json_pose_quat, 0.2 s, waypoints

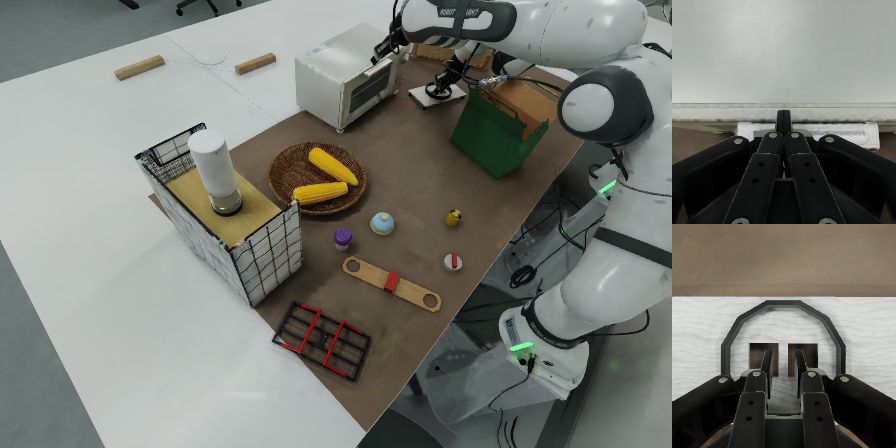R 686 -163 35, 32 -11 -94, -33 -94 -1, 20. L 793 144 212, 55 3 -84, 5 -100 0, 0. Camera 241 956 716, 35 -45 -82, -73 -68 6
{"right": {"position": [0.686, -0.163, 0.035], "rotation": [0.026, 0.971, -0.167, 0.170], "gripper": 0.020}, "left": {"position": [0.793, 0.144, 0.212], "rotation": [0.009, -0.958, -0.023, -0.286], "gripper": 0.000}}

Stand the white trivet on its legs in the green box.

{"right": {"position": [0.685, -0.162, 0.030], "rotation": [0.024, 0.974, -0.167, 0.148]}}
